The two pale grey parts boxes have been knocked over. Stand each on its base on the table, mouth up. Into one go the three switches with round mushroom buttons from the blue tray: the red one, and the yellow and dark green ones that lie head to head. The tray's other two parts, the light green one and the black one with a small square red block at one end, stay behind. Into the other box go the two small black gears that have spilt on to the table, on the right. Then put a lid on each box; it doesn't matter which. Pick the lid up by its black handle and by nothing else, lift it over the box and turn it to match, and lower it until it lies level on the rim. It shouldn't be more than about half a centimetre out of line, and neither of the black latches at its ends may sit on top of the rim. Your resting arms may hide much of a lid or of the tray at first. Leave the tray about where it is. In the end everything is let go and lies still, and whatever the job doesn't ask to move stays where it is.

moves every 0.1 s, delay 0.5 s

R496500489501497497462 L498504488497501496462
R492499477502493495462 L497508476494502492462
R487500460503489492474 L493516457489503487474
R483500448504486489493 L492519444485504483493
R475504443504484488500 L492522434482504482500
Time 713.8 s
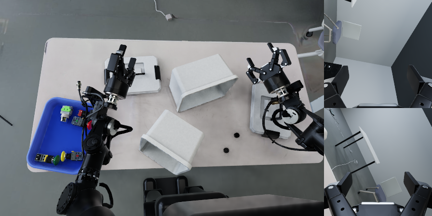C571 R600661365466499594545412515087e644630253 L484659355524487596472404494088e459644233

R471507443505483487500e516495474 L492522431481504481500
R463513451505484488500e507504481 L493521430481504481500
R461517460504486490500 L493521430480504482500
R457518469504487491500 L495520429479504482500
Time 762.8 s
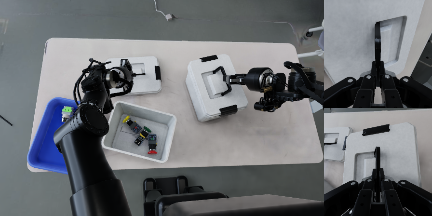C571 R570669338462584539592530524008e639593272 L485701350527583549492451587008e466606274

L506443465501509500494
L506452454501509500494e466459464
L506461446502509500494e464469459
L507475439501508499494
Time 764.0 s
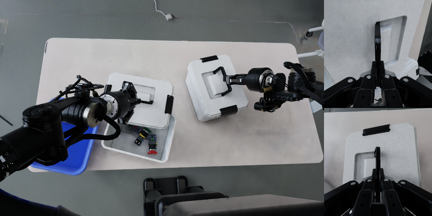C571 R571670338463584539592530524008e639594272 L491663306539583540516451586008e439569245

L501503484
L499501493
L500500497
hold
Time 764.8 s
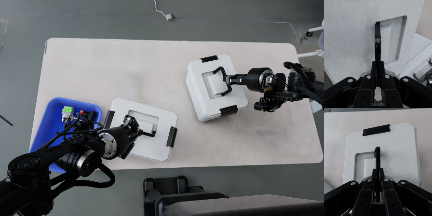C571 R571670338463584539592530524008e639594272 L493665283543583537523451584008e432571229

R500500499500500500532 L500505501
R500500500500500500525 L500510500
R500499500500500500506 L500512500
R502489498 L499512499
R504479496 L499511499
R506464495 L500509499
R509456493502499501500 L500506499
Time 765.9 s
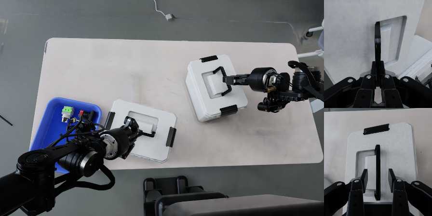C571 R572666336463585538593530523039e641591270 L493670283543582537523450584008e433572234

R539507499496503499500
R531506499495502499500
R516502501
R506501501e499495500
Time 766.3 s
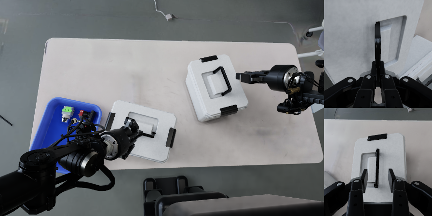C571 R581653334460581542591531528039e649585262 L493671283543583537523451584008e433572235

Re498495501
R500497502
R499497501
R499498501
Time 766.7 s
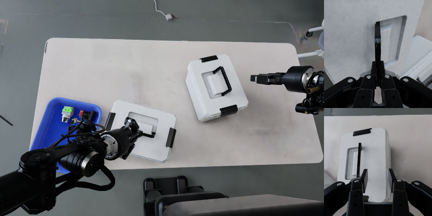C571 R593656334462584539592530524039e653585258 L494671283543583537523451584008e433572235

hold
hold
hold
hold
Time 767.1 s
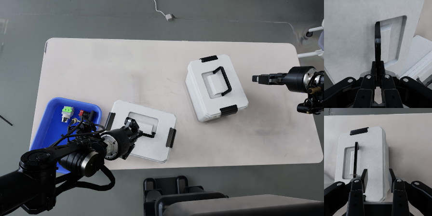C571 R594656333462584539592530524039e653584258 L494671283543583537523451584008e433572235

hold
hold
L500500500500500500533
L500500500500500500533
L500500501500500500525
L500500501500500500507
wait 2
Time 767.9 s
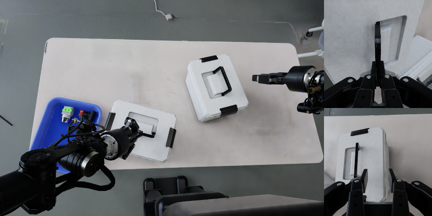C571 R593656334462584539592530524039e653584258 L493671283543583537523451584015e433572235

hold
hold
L497486497
L494473495
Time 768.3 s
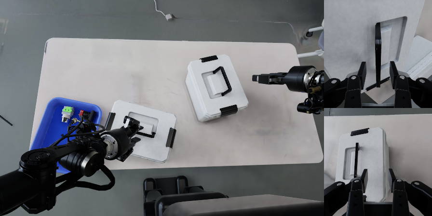C571 R593656334462584539592530524039e653584258 L493671283542583537523451584040e433572234

L489461499502500498500
L486456501503500497500
L476464513508498494500
L469475522512497491500
L459487533507496497500
L457492540501496503500
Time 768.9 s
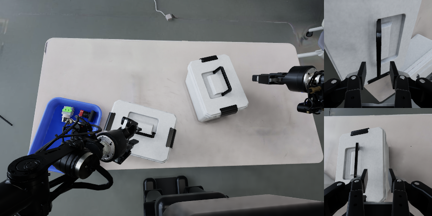C571 R593656334462584539592530524039e653584258 L491665281543584535524453585040e431572226

L470491536496500506500
L483490527492503507500
L494493515495503505500
L498497507
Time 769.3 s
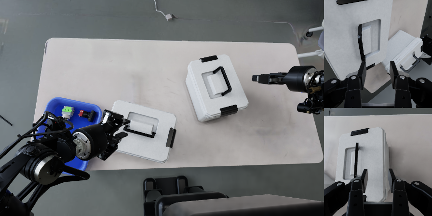C571 R593656334462584539592530524039e653584258 L482653286549576543519443580040e430575210

hold
hold
hold
hold
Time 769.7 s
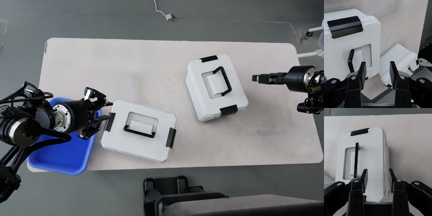C571 R593656334462584539592530524039e653584258 L470650297544582537522450584040e431571220

hold
hold
hold
hold
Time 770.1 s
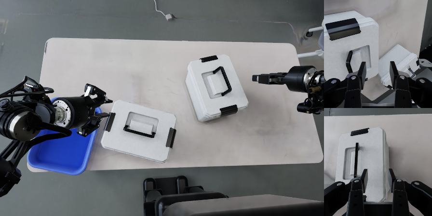C571 R593656334462584539592530524039e653584258 L470649298543582537523451584040e431571221

hold
hold
hold
hold
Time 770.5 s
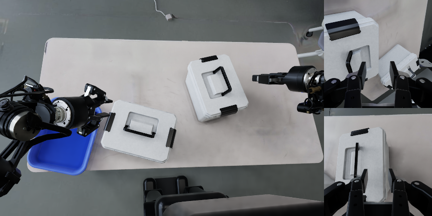C571 R593656334462584539592530524039e653584258 L470649298543582537523451584040e431571221

hold
hold
hold
hold
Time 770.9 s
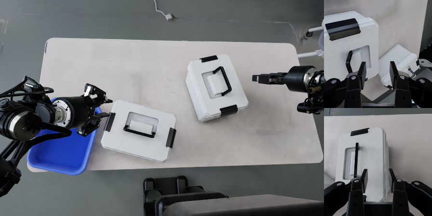C571 R593656334462584539592530524039e653584258 L470649298543582537523451584040e431571221

done
